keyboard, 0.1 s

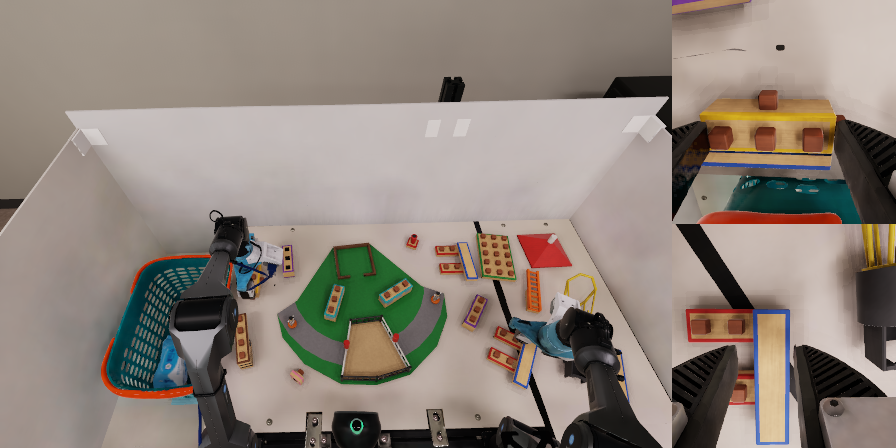R 463 830 293, 13 96 23, 87 0 -50, 37. L -248 860 500, -1 100 5, 0 5 -100, 85. Camera 905, -1 78 63, 100 1 0

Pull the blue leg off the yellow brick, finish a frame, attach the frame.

R> a3 w8 i1 q1 x1 L> d1 r1 z6
